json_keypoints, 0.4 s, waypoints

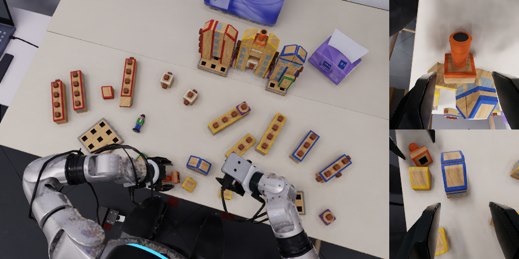R 278 -39 87, 6 71 -71, 100 -9 -1, 49. L 213 87 37, 28 -42 -86, 86 52 3, 55. Camera 137 -22 857, 26 12 -96, 43 -90 0
{"right": {"points": [271.3, -124.0, 171.4, 243.8, -36.3, 87.0, 312.2, -42.1, 86.5]}, "left": {"points": [179.3, 136.9, 141.0, 244.7, 105.9, 38.3, 180.7, 67.4, 36.3]}}

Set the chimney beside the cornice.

{"right": {"points": [257.7, -187.1, 174.6, 262.8, -88.6, 98.0, 327.0, -113.8, 100.9]}, "left": {"points": [179.5, 131.4, 120.5, 224.4, 88.7, 16.4, 196.5, 71.7, 16.5]}}
